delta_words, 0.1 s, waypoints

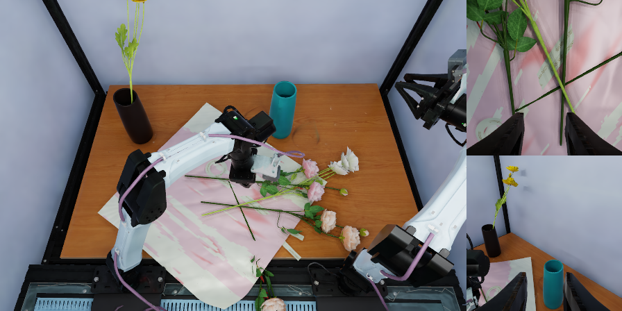R 338 466 458, -67 9 74, 74 1 67, 26. L 28 817 429, 15 99 -4, -15 -1 -99, 29. Camera 959, -1 85 53, 100 2 0

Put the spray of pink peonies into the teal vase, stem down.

R right 0 tipaway 0 open 1 L right 8 down 21 away 25 tipaway 0 open 1
